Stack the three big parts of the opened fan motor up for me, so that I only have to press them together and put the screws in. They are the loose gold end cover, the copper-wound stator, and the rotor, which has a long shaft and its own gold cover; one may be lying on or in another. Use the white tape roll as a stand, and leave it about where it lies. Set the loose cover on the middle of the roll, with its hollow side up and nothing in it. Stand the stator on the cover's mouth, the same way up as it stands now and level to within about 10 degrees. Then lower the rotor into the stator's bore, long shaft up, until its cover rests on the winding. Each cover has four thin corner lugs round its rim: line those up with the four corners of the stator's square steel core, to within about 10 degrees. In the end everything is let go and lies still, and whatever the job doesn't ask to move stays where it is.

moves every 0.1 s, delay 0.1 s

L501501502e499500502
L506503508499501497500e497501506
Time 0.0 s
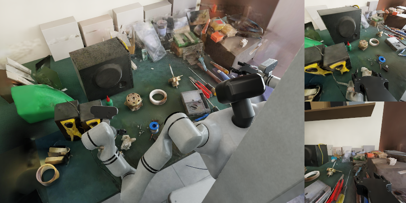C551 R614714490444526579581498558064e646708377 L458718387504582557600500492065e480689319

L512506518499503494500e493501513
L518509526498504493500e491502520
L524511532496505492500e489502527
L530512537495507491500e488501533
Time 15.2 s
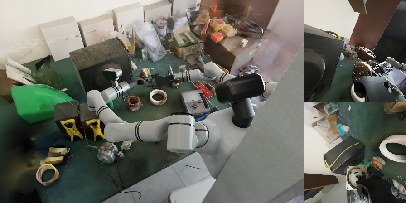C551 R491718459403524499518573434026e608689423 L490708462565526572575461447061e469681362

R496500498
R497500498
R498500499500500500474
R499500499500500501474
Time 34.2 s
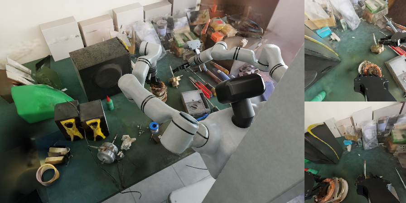C551 R533731496446576536576526560026e623662442 L499728464507596527597500477016e480656392

L503508503
L502510501
L500510501
L500508501
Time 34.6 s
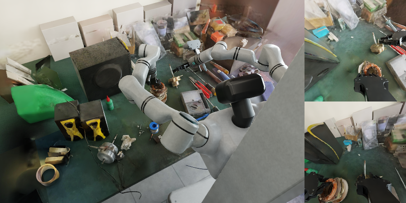C551 R533731496446576536576526560026e623662442 L500731465508596527597499477016e480658392

L501506501
L501504501
L501502501
L501500501501500500514
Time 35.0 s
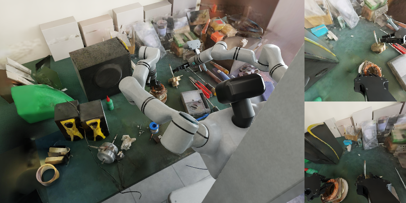C551 R533731496446576536576526560026e623662442 L500733465508596527597499477016e480659392

L500500501501500500513
L500500501500500500511
hold
hold
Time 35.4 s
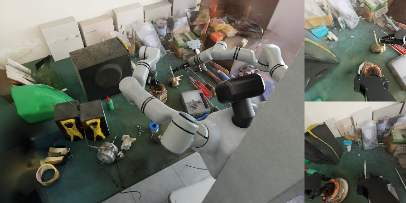C551 R533731496446576536576526560026e623662442 L499733465508596528597499477027e480659392

hold
hold
L501494499
L500488499
L500483501
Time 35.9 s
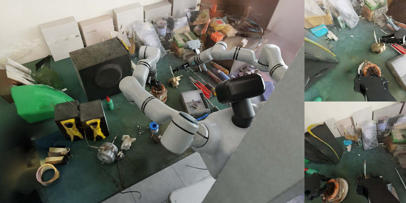C551 R533731496446576536576526560026e623662442 L500731465508596527597499477027e480658392

L500485501
L497486500502502500500
L494487498502504499500
L492487496502504499500
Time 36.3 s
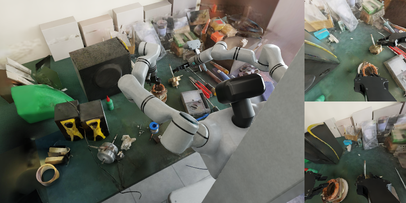C551 R533731496446576536576526560026e623662442 L499726465509595528596499473027e479656391

L492487496502504499500
L493488497502504499500
L490492495502505499500
L488494493503507499500
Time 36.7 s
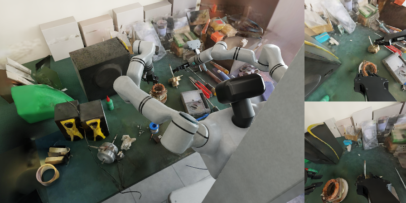C551 R533731496446576536576526560026e623662442 L497721463513594530594498466027e475655388

L486495492503508498500
L487495494503507498500
L487495494503506498500
L486495493503507498500
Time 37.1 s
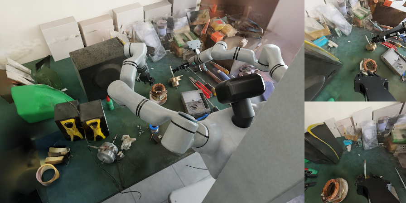C551 R533731496446576536576526560026e623662442 L492719460519593532589498455027e471655383

L486496493503508498500
L486496493503507498500
L491498496502503499500
L492498496501502499500
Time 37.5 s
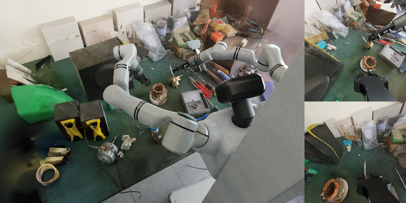C551 R533731496446576536576526560026e623662442 L488718458524591534584498445027e468655379

L492497496502505499500
L490496495502505499500
L491497495502504499500
L492497496502504499500
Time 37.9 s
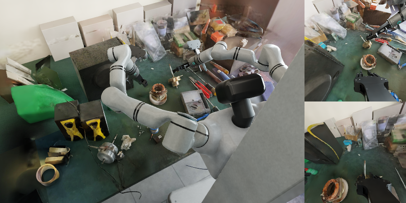C551 R533731496446576536576526560026e623662442 L485717457528590534580499439027e467655378

L492498496501503499500
L494498496501502499500
L495498497501502499500
L494498497501503500500
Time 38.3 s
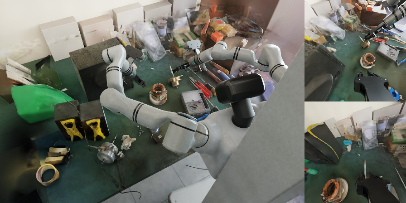C551 R533731496446576536576526560026e623662442 L483716455531589534576499435027e466655377

L494498497501503500500
L495498498
L496498498501501499500
L496498498501502499500
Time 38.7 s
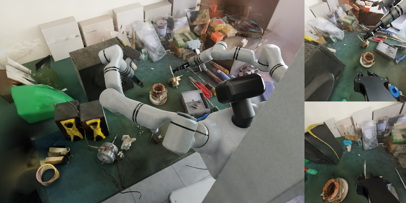C551 R533731496446576536576526560026e623662442 L482715455532588535574499433027e466655376

L495499498
L496499498501501500500
L497497499501502500500
L496498498501502499500
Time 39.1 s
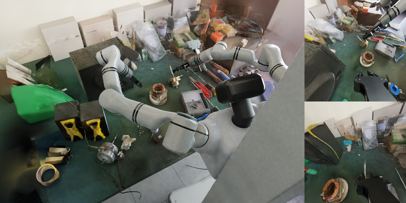C551 R533731496446576536576526560026e623662442 L480715454534588534572499430027e466655376

L497498499
L497498499501502500500
L496499498
L496498498501501499500
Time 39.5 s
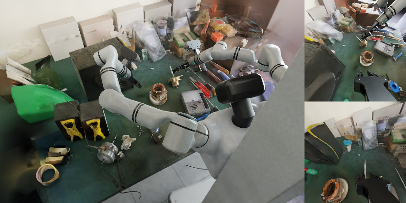C551 R533731496446576536576526560026e623662442 L480715453535587534570500429027e466654376

L497497499501502499500
L496499499
L498499500
hold
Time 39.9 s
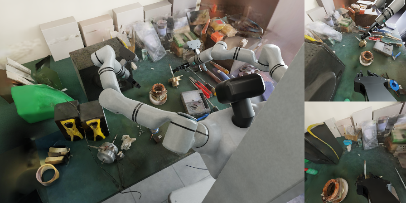C551 R533731496446576536576526560026e623663441 L479714453537587534569500427027e466654376

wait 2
R496506503500500501500
R491512506
R488516505
R485514504
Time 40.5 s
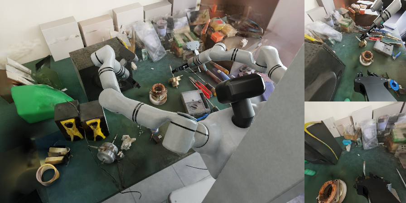C551 R531735499446576536576526560026e620665440 L479714453536587534569500428027e466654376

R489510502
R492505500
R495502500
R497501501
